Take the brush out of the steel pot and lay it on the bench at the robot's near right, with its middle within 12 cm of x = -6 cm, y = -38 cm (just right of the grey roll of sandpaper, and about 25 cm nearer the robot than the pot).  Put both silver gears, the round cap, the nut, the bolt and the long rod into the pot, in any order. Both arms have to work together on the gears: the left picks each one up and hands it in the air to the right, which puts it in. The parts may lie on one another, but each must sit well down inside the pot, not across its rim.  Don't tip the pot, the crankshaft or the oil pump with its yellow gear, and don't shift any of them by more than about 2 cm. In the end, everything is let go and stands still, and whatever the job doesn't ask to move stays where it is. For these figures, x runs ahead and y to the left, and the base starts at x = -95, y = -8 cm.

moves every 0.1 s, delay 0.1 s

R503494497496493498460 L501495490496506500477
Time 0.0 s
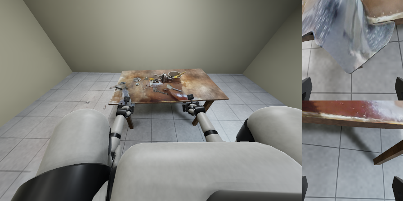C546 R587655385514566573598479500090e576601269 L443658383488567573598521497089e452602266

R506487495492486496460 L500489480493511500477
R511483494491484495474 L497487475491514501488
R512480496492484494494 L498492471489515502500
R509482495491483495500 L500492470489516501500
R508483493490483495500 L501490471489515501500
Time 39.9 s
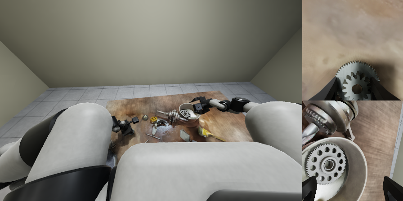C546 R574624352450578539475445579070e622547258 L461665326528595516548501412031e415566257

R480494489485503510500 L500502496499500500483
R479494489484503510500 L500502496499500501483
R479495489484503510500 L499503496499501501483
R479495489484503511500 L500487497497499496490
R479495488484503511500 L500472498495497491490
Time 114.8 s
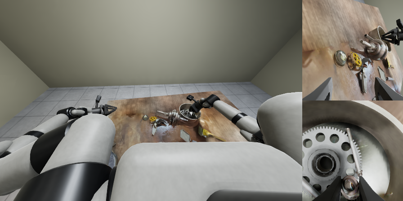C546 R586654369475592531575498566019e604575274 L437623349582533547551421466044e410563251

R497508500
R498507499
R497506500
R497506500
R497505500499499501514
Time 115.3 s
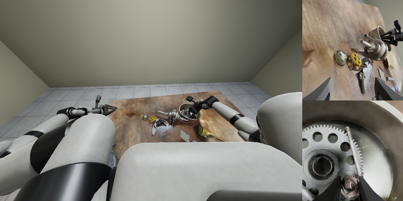C546 R586657369475592531575498566019e602576274 L437623349582533547551421466044e410563251

R497502500499499501511
R497501500500500501509
R496499500
R497499501
R498499501
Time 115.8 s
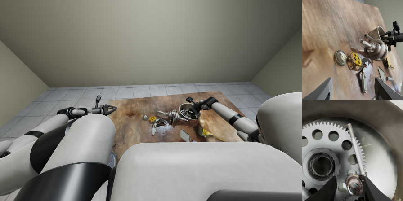C546 R586659368474592530575499567028e602576275 L437623349582533547551421466044e410563251

hold
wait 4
R500484500
R500469500
R503453500499499499500
R507443500499498497500
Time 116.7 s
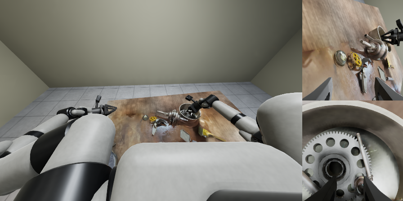C546 R583652368472591529574501567028e604574274 L437623349582533547551421466045e410563251

R491456500500497498540
R478475497500496498540
R468488492498496499533
R479496494498498500514
R479497499500498500505
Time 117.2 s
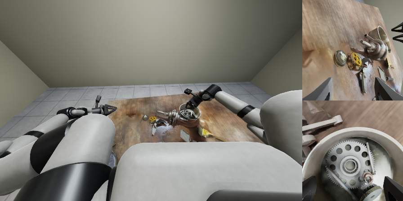C546 R575636366473593527570500571073e608568275 L437623349582533547551421466045e410563251

R473497498501498498500
R462498495500496499500
R472499497500497500500
R477498499500498499500
R473498499500498498500
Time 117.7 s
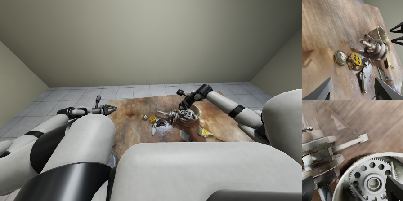C546 R561635364472593525567501574075e604570277 L437623349582533547551421466045e410563251

R462499497500496499500
R472498498
R476497499501498499500
R473498498500498497500
R463499495500497498500
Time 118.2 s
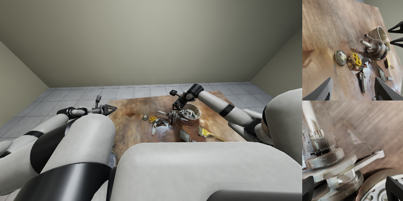C546 R548635363473593523564500577075e598573281 L437623349582533547551421466045e410563251

R472499498
R477499499500498499500
R472500497500497498500
R464500496500497499500
R474499497
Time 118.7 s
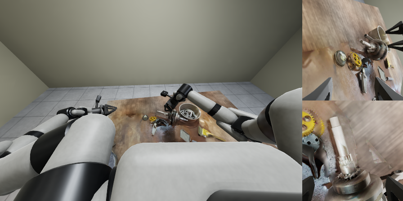C546 R531635360472594521560500580075e590576286 L437623349582533547551421466045e410563251

R477499499500498498500e487497511
R474500498500497497500e483496513
R463499495499496499500
R473498497
R477499499500498499500
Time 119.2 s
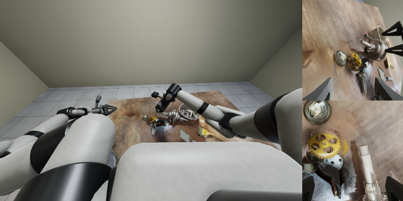C546 R515635358471594518556501583075e581577291 L437623349582533547551421466045e410563251

R474501498500498497500
R465501496500497498500
R471498496
R478505499501498499500e484495508
R480514500500498497500e482494508
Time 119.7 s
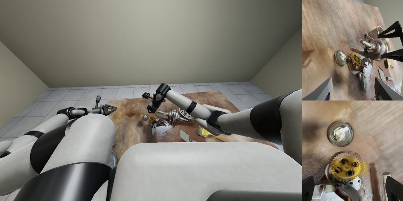C546 R501635356472594517553500585075e570578294 L437623349582533547551421466045e410563251

R478515497499497498500
R476508498
R487504499
R496508500
R499513500
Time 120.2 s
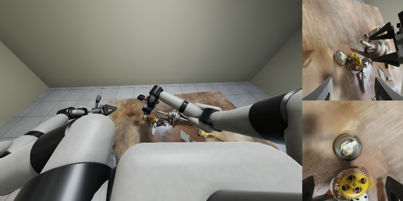C546 R493639356473595516551500586075e563577296 L437623349582533547551421466045e410563251

R499515499e497497502
R498512499e498495503
R500508501
R500505504
R499506502
